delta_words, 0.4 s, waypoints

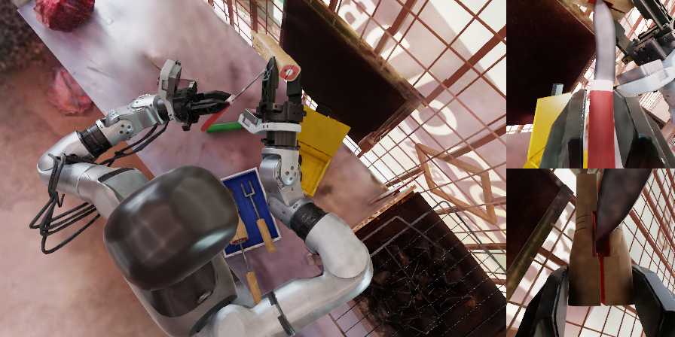R 50 535 310, 4 -25 97, -76 -64 -13, 42. L -53 634 295, 95 -30 0, -16 -49 -86, 18. Camera 867, 0 97 25, 100 0 0

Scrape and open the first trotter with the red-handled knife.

R left 9 down 5 away 1 tipnear 1 ccw 1 tipright 1 close 42 L left 5 down 1 away 3 ccw 1 tipright 1 close 18
